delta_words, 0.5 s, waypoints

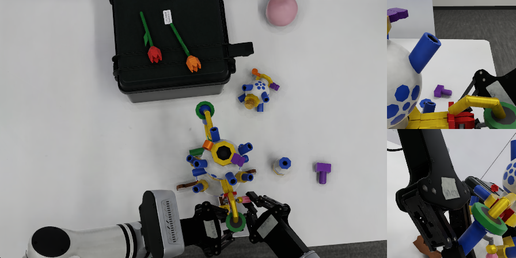R 103 874 109, -54 32 78, 54 -57 62, 12. L 69 859 65, 84 52 17, 21 -1 -98, 14. Camera 977, 0 96 27, 100 0 0

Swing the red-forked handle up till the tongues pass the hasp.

R left 5 down 3 tipnear 1 ccw 1 tipleft 4 close 12 L right 0 tipaway 0 close 14
